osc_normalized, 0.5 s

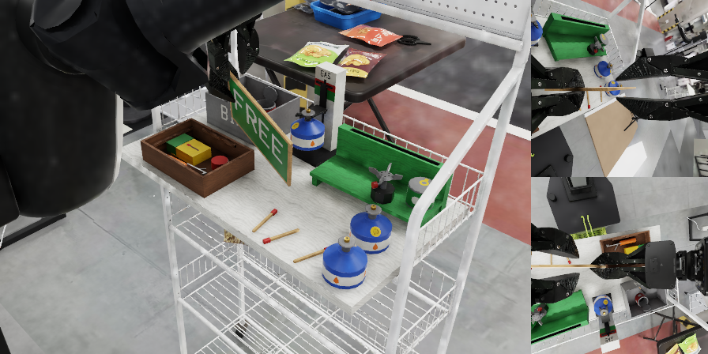R 322 -71 327, 28 25 -93, 94 -27 21, 26. L 347 -40 264, -11 -83 -55, -93 28 -23, 5. Camera -295 -693 720, 61 55 -57, 67 -75 0

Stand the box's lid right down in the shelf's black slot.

[0.032, 0.027, -0.090, -0.001, -0.004, 0.013, 0.45, 0.000, 0.000, 0.000, 0.000, 0.000, 0.000, 1.00]
